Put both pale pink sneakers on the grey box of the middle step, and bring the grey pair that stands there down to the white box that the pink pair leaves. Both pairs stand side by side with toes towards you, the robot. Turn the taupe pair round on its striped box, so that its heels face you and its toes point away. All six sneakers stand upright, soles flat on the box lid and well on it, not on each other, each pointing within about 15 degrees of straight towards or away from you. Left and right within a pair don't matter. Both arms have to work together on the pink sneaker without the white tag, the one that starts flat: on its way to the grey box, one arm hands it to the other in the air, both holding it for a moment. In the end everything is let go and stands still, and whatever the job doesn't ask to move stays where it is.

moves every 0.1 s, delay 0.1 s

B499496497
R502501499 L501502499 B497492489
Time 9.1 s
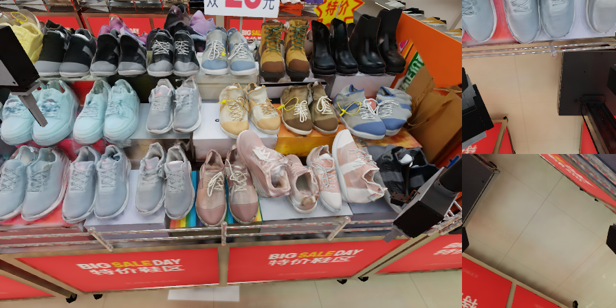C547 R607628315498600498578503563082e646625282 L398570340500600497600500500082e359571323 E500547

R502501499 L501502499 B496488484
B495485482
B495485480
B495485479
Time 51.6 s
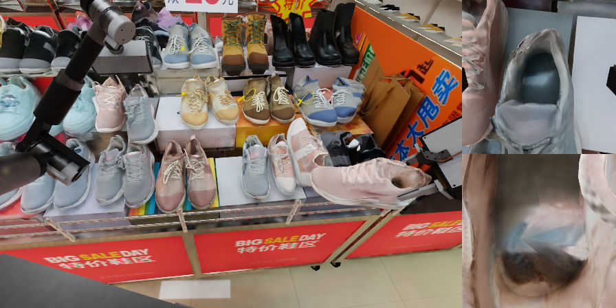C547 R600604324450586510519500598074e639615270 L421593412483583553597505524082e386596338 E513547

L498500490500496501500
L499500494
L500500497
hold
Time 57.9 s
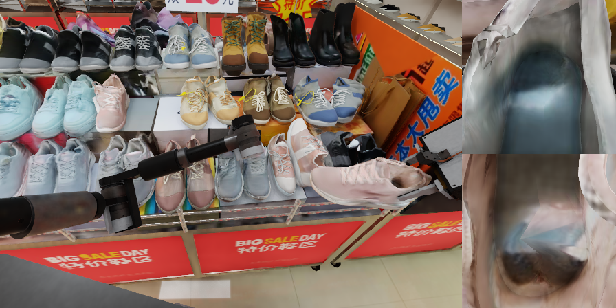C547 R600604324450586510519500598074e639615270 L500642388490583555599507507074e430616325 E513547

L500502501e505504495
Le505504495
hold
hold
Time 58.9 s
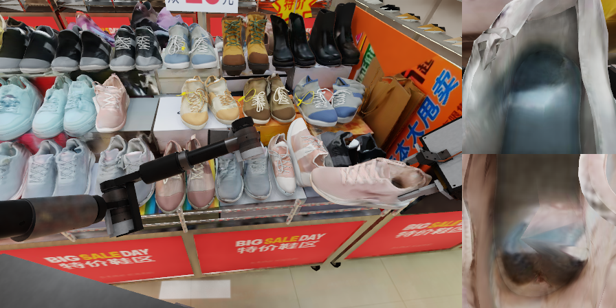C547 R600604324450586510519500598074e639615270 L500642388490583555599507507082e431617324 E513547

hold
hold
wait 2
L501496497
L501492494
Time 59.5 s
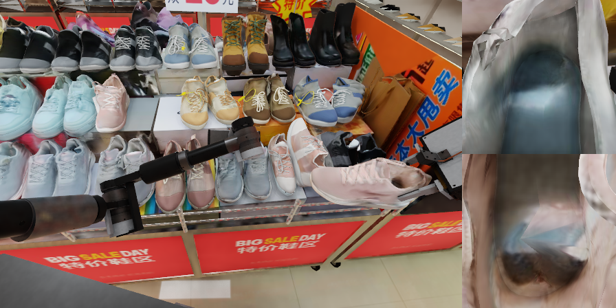C547 R600604324450586510519500598074e639615270 L500642387490583555599507508084e431616324 E513547

L503480488
L504471482
L499466480498501500500
L492465480496502500500
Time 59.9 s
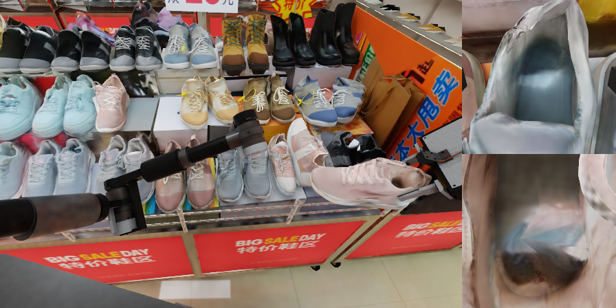C547 R600604324450586510519500598074e639615270 L500631380489584554599508507084e433614325 E513547

L477468486492504501460
L464472491488505502460
L454476497486505502472
L448480500485506502482
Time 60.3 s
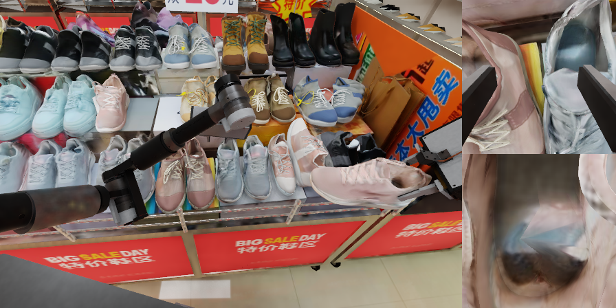C547 R600604324450586510519500598074e639615270 L486619375490592539599512497035e430609329 E513547

L444482502485507503494e468485518
L441483502484507504500e465482519
L449491503487505503500
L460500503490503502500
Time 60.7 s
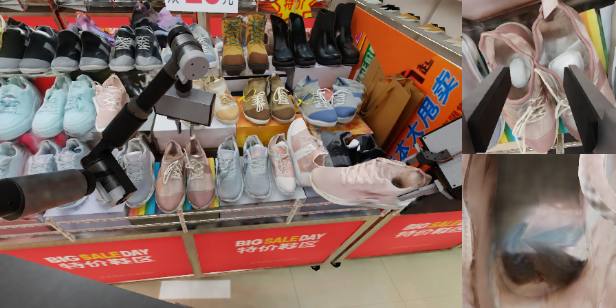C547 R600604324450586510519500598074e639615270 L462612376489598518598514485030e418605334 E513547

L472510503494502502500
L482516503497502501500
L489514501
L495510500
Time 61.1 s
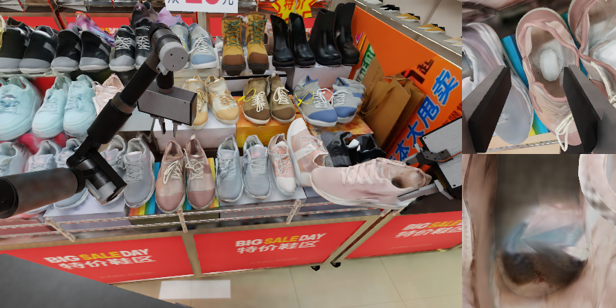C547 R600604324450586510519500598074e639615270 L454617376487598512597516480030e411606335 E513547

L498505500
Le495498502
Le496497502
hold
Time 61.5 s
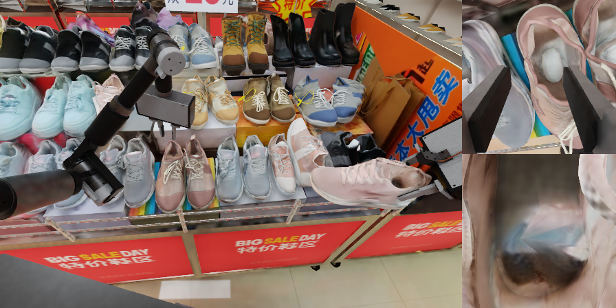C547 R600604324450586510519500598074e639615270 L453619376487598511597515480030e409607335 E513547

hold
hold
L496501499500499500500
L492501498500498500500
L490508497500497500500
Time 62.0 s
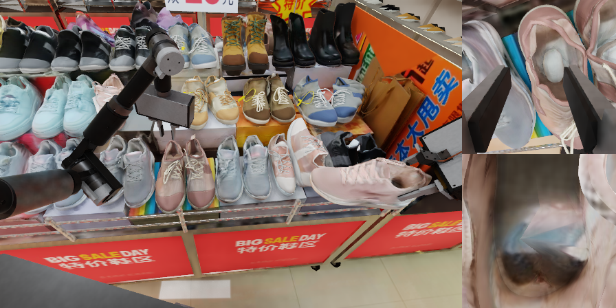C547 R600604324450586510519500598074e639615270 L452619376486598512597516481030e407608334 E513547

L489515497
L490526497
L491535497
L492536496
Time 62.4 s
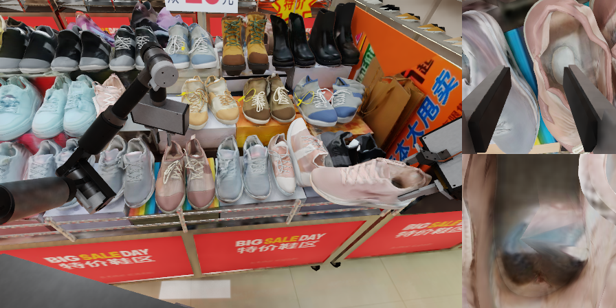C547 R600604324450586510519500598074e639615270 L447629375487598511598515484030e402613330 E513547

L493535496
L494531498
L495528498
L496520499
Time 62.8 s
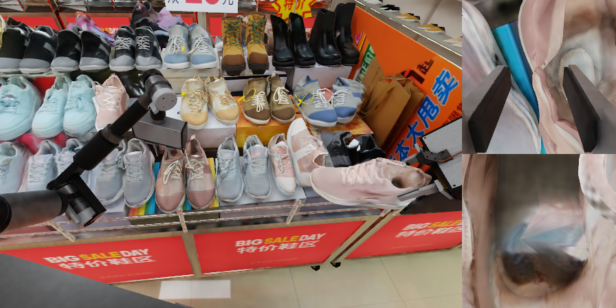C547 R600604324450586510519500598074e639615270 L445642375487598511598515484030e397620325 E513547

L497513500
L499508500
L500504500
L500501500500499500471
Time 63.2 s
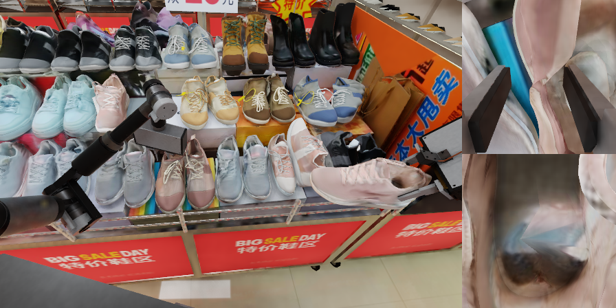C547 R600604324450586510519500598074e639615270 L445646375487598511598515484030e395621323 E513547

L500500500500499500471
L500500500500500500491e497497502
L500500500500500500491e496497502
L499500500500500500491
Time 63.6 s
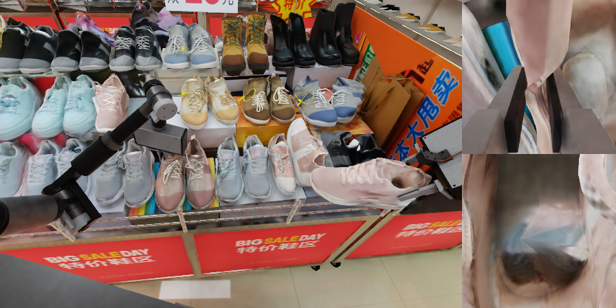C547 R600604324450586510519500598074e639615270 L444646375487598511598515484010e395621324 E513547

L500496500
L500491500
L500480499
L501471499
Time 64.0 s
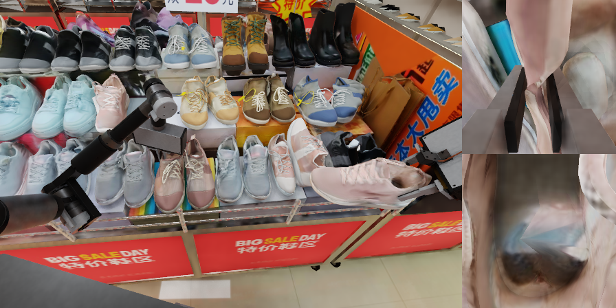C547 R600604324450586510519500598074e639615270 L444643374486598511597516484010e396619326 E513547

L501458499
L501447499
L502447500
L501450500
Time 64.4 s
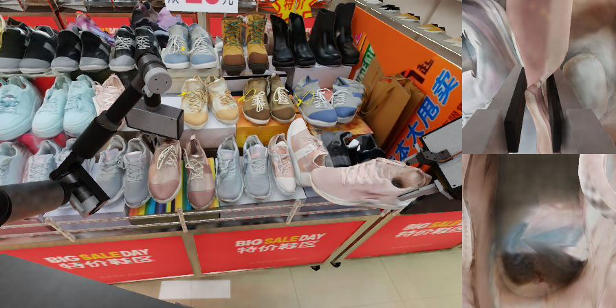C547 R600604324450586510519500598074e639615270 L444623373486598510597516484010e401611332 E513547

L502465500
L502478501e499482511
L500490500e495488507
L499497500
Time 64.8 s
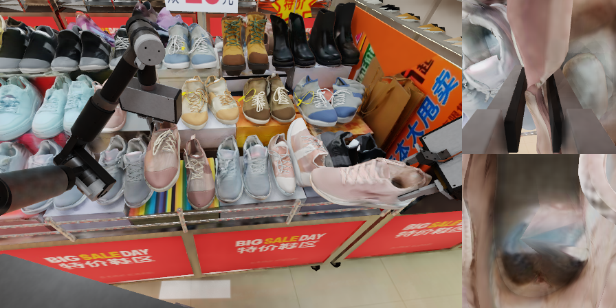C547 R600604324450586510519500598074e639615270 L445612373486598511597515484010e404605336 E513547

hold
hold
L502500502500505500491
L505500503500510500491
L510500503500519501491
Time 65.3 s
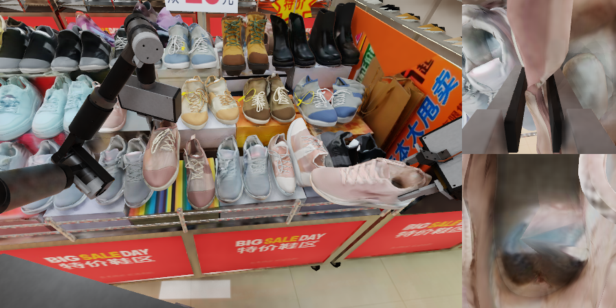C547 R600604324450586510519500598074e639615270 L445612373487599511597515479010e403603337 E513547

L514500504500528501491
L518499503500536500491e483484508
L521499502500541500491e482482508
L520499499500542501491
